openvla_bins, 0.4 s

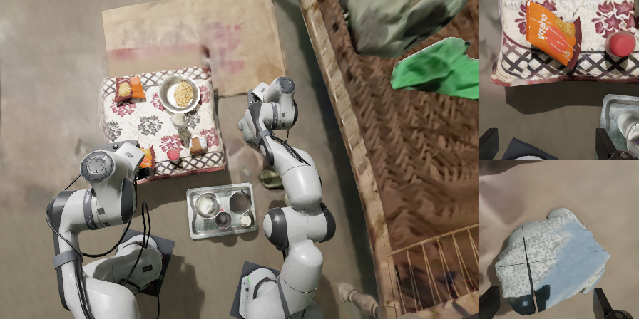R 100 -195 1279, -16 17 97, 0 -99 17, 88. L -364 64 941, -15 14 98, 97 -19 18, 88. Camera 1386, 15 -13 -98

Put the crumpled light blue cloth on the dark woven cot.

126 130 140 131 128 117 255 128 128 128 128 128 128 255
